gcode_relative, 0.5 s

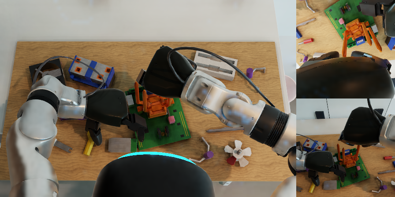R 320 -7 171, 22 -8 -97, 17 99 -4, 20, tips -30 70 134, -28 97 126, -56 40 57. L 227 89 47, -47 -20 -86, 15 -98 14, 80, tips 12 37 133, 10 131 136, 43 42 57. Camera 0 0 859, 38 4 -92, 9 -100 -1

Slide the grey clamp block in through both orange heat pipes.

T1 G91 G1 X0.0 Y0.0 Z0.0 A0.0 B0.0 C0.0 S27.2
T2 G91 G1 X0.6 Y0.2 Z0.4 A0.0 B0.0 C0.0 S85.3
